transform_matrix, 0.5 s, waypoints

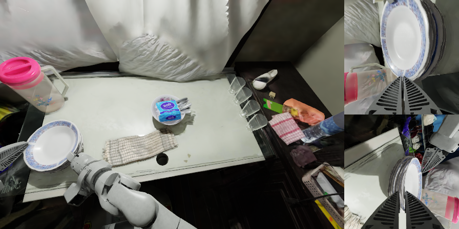R 426 152 94, 54 61 -58, 29 51 81, 14. L 500 342 79, 79 -36 -50, -45 21 -87, 2. Base. Camera 223 -117 729, 47 -21 -86, -18 -97 14
right matrix: -0.789 0.294 0.540 0.426 0.607 0.508 0.611 0.152 -0.095 0.810 -0.579 0.094; gripper: 0.014
left matrix: -0.420 -0.454 0.786 0.500 -0.907 0.211 -0.364 0.342 -0.001 -0.866 -0.500 0.079; gripper: 0.002
base: 0.000 0.000 0.000

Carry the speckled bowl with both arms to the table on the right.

right matrix: -0.794 0.290 0.535 0.423 0.600 0.515 0.612 0.153 -0.098 0.807 -0.583 0.097; gripper: 0.000
left matrix: -0.421 -0.453 0.786 0.496 -0.907 0.211 -0.364 0.354 -0.001 -0.866 -0.500 0.104; gripper: 0.050
